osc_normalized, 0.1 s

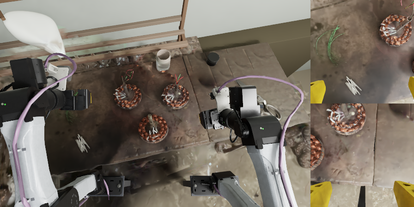R 243 -207 246, 47 15 -87, 27 -96 -2, 70. L 280 291 314, 48 -1 -88, -3 -100 -1, 94. Camera 19 3 867, 39 0 -92, 0 -100 -1

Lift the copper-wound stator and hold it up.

[-0.020, 0.143, -0.079, 0.022, -0.030, 0.103, -0.47, 0.000, 0.000, 0.000, 0.000, 0.000, 0.000, -1.00]
